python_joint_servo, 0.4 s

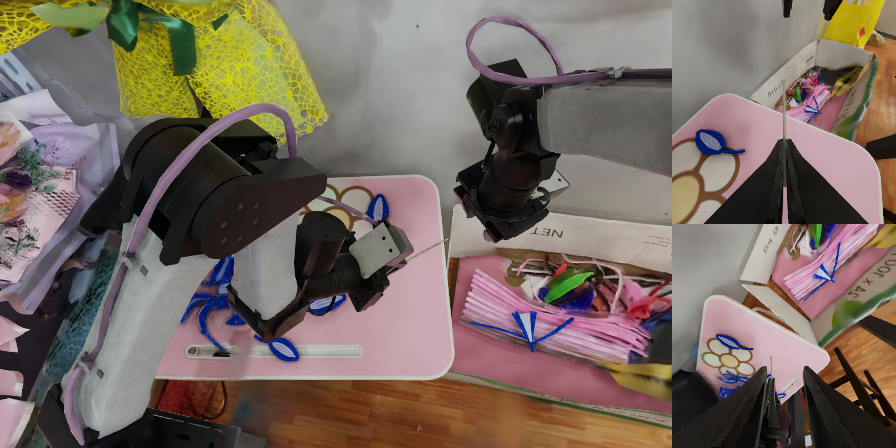R joints 25 126 82 -44 -4 74, 358 -95 452, -1 8 -100, -76 -65 -4, 36. L joints -31 143 34 74 20 13, 308 16 381, 47 -70 -54, -82 -57 2, 2. Camera 61 -2 1030, 41 17 -89, 19 -98 -10
right.servo_j([0.436, 2.203, 1.430, -0.775, -0.074, 1.298])
right.gripper.move(0.036)
left.servo_j([-0.549, 2.502, 0.598, 1.284, 0.354, 0.222])
left.gripper.move(0.002)

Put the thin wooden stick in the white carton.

right.servo_j([0.568, 2.413, 1.576, -0.751, -0.090, 1.529])
left.servo_j([-0.545, 2.504, 0.603, 1.313, 0.361, 0.219])
left.gripper.move(0.000)
